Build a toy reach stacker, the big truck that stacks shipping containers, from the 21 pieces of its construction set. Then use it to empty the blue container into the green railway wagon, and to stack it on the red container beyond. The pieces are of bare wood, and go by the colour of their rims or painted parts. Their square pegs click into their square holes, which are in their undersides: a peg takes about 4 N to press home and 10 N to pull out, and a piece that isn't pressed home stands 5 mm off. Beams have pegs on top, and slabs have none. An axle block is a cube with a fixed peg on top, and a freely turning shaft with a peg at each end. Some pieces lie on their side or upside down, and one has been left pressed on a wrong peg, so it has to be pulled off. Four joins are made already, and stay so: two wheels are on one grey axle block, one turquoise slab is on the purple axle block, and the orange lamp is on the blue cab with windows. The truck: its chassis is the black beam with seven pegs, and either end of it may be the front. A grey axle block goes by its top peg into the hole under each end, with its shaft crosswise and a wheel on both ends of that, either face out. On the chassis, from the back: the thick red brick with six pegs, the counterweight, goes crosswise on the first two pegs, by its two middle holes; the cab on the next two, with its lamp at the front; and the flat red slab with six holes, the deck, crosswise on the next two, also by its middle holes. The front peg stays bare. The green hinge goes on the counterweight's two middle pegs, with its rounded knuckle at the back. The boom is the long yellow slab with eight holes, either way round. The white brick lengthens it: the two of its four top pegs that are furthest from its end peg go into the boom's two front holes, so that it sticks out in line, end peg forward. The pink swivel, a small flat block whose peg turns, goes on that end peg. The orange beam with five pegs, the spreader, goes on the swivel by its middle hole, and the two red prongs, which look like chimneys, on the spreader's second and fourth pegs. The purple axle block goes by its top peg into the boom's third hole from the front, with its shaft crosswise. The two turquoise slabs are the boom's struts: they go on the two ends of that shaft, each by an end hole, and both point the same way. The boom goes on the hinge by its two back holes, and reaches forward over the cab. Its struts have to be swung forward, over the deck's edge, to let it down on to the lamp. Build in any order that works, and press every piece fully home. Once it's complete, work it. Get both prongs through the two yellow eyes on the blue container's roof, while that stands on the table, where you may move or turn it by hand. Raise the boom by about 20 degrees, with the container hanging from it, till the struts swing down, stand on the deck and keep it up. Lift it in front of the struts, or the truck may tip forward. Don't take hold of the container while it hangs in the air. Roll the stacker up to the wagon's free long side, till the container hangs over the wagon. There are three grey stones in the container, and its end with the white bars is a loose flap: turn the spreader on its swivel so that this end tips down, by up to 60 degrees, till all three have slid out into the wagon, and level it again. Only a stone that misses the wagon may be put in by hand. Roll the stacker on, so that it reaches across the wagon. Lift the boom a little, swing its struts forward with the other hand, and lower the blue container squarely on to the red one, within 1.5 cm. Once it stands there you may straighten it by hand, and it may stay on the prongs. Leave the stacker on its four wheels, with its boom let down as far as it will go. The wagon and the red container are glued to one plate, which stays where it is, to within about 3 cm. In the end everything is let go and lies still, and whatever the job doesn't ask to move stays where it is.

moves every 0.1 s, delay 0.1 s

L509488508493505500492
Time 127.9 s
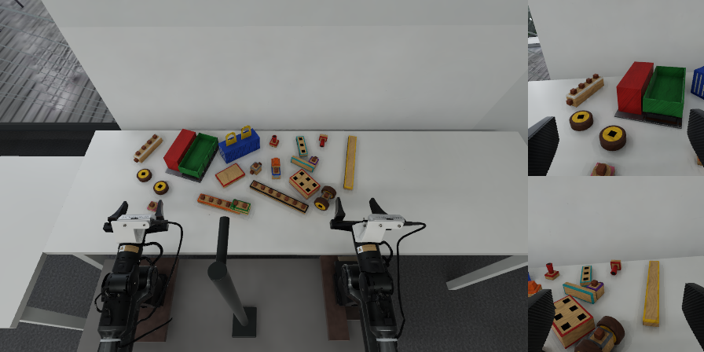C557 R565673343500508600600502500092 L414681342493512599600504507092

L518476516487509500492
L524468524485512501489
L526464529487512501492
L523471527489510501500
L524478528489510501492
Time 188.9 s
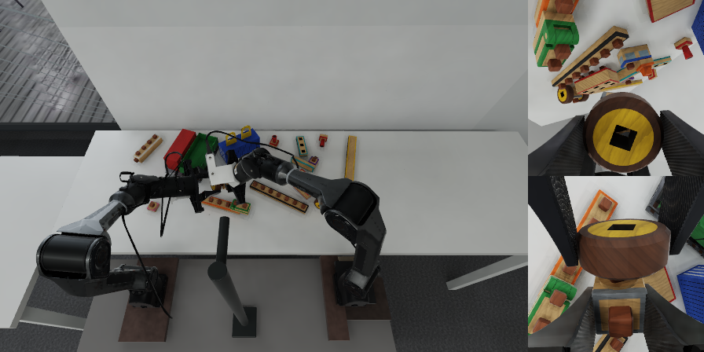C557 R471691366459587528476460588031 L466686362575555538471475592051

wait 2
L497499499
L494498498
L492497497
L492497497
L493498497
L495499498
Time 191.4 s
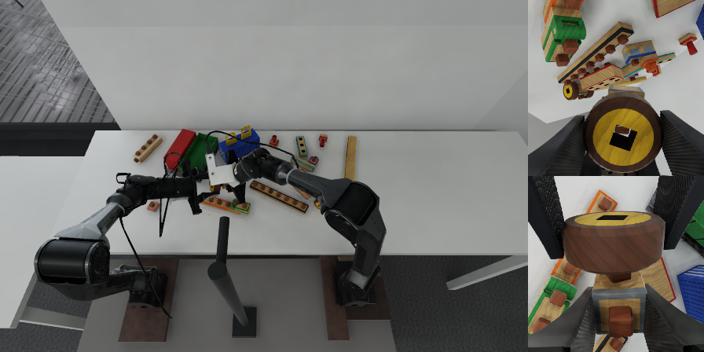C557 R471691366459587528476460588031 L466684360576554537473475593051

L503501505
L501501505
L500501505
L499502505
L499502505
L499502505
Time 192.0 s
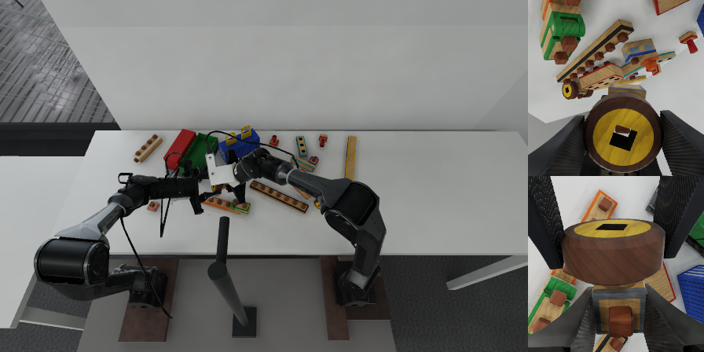C557 R471691366459587528476460588031 L466684361575554537473474593051

L500502504
L500501502
hold
hold
hold
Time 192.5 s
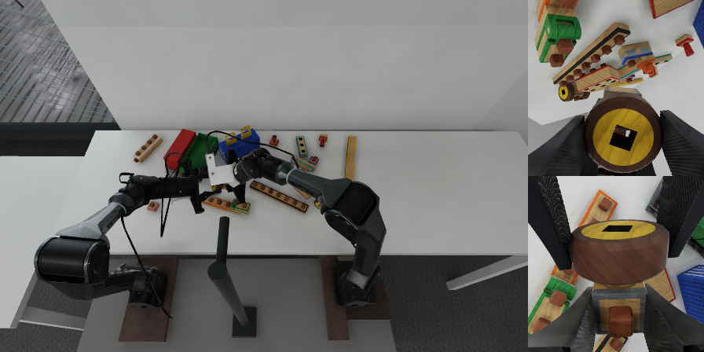C557 R471691366459587528476460588031 L466685362575554538471474592051

L496498500
L492496499501501500490
L493498499
L496501497
L498502497
L499503497501502500490
L501503498
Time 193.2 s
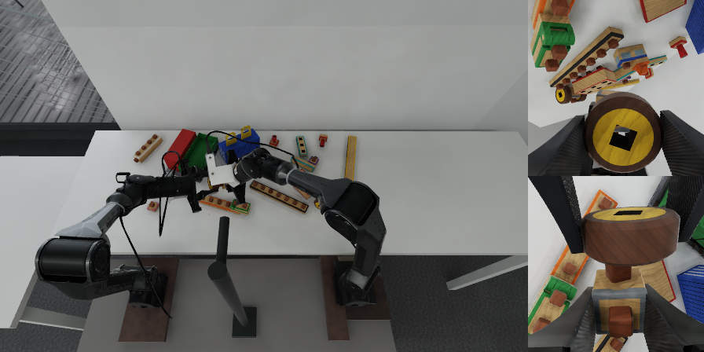C557 R471691366459587528476460588031 L464685363574554540471472592051

L502502498
L503502498
L504502498
L506502495
L506502493
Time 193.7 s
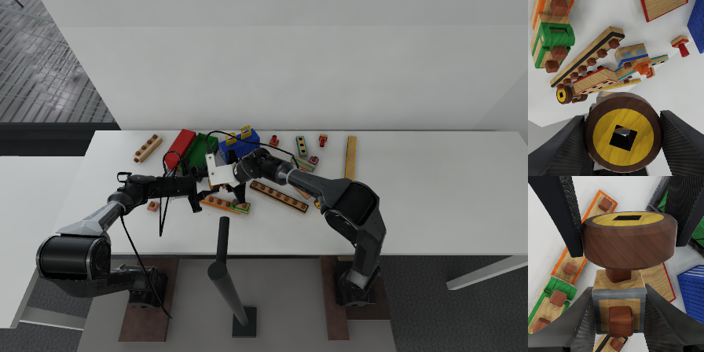C557 R471691366459587528476460588031 L465685363575554539472472592051

L504500495
L503498496
L501497499
L500496500
L499497501
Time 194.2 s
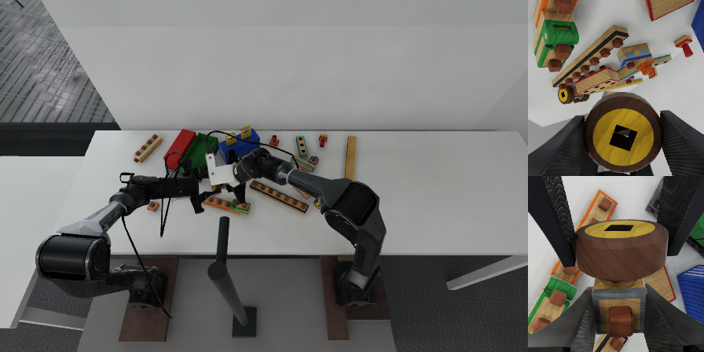C557 R471691366459587528476460588031 L466686362575554539472473592051

L499497502
L498500502
L497503500
L497504499
L498504498
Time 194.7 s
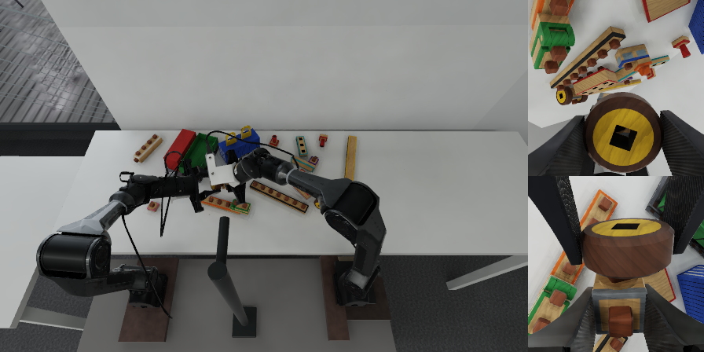C557 R471691366459587528476460588031 L465686363574554539472472592051

L499504495
L501503493
L502502492
L502500492
L503497493
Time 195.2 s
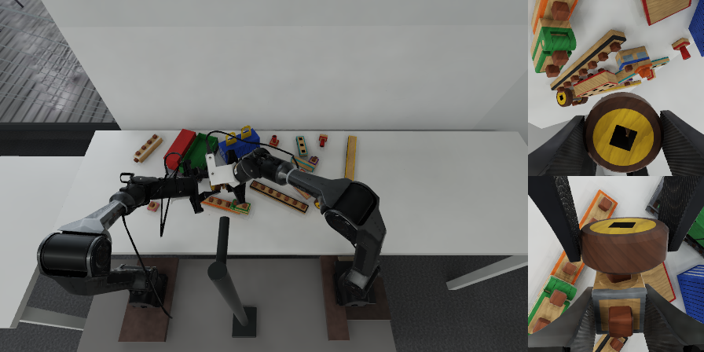C557 R471691366459587528476460588031 L465687363574554539471473592051

L503495494
L503495497
L502497498
L502497498
L502497498
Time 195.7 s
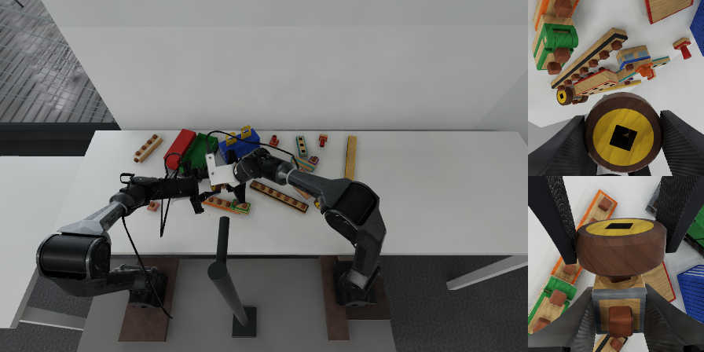C557 R471691366459587528476460588031 L465686362574554539471473592051

L502497498
L502497498
L502497498
L502498498
L501498498
L501498498
L501498498
L501499499
hold
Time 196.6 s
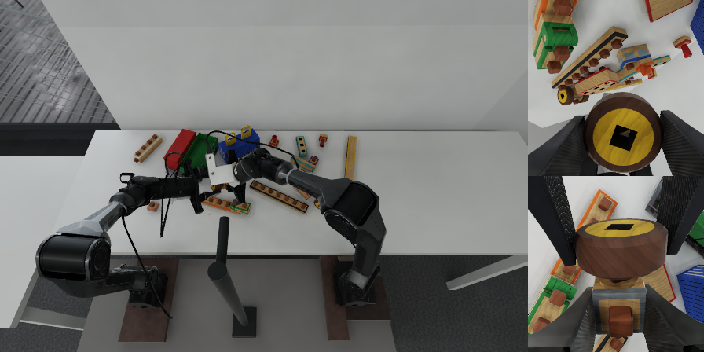C557 R471691366459587528476460588031 L466686362574554539472473592051

hold
L497498498
L495497497
L493497497
L491498498
L490499498
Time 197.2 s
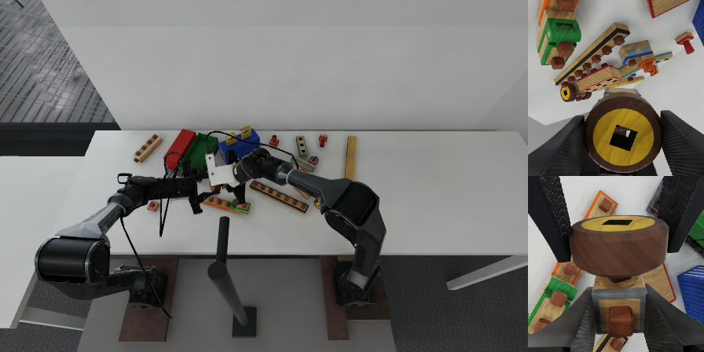C557 R471691365459587528475460588031 L465684361575554538473472592051

L490499498
L493500498
L495502499
L497503500
L497503501
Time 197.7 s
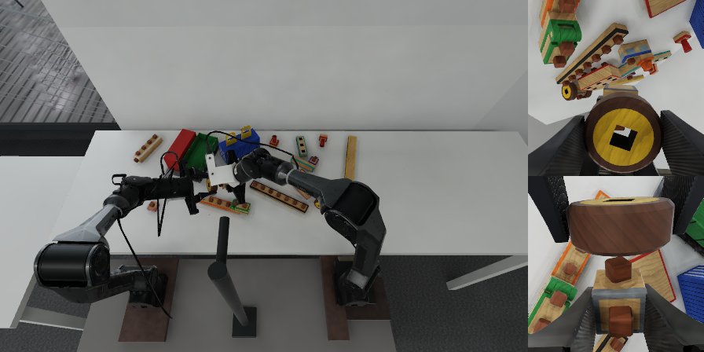C557 R471691365459587528475460588031 L463683360575554538473472592051

L497503501
L497503501
L497503500
L498503500
L499502500
hold
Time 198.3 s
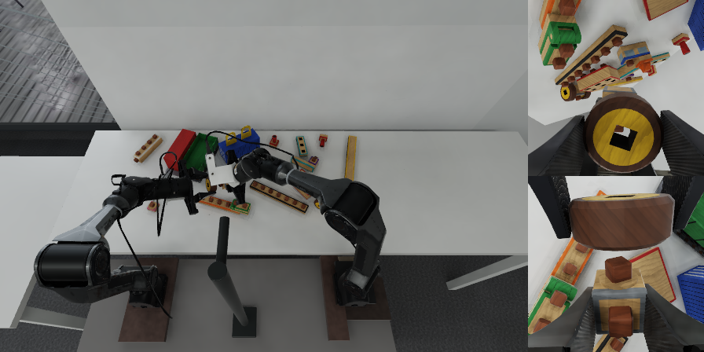C557 R471691365459587528475460588031 L462684360575554539473472592051

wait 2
L499501500493498497490
L499501501486495494490
L500502500481494491490
L501501501480494491490
L502500501480494491490
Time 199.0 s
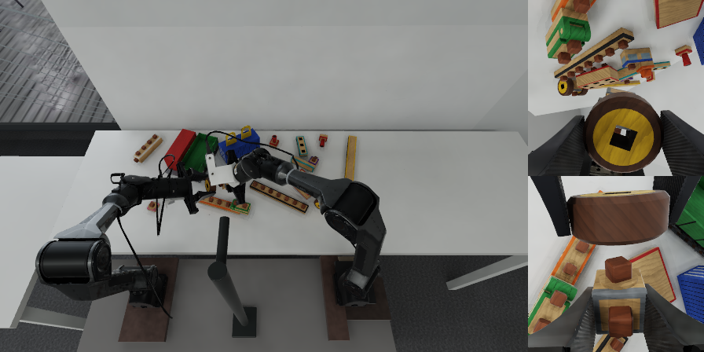C557 R471691365459587528475460588031 L462685360576554535464491593051

L502500501480494491490
L502500501480494491490
L503500501480494491490
L505500502485496492490
L507501503489497494490
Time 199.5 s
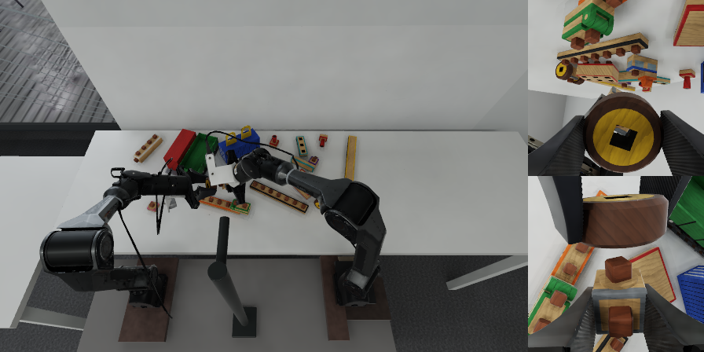C557 R471691365459587528475460588031 L462685361579554528455520587051

L507500502494499496490
L506498502497500497490
L505497502
L504497502
L504497501
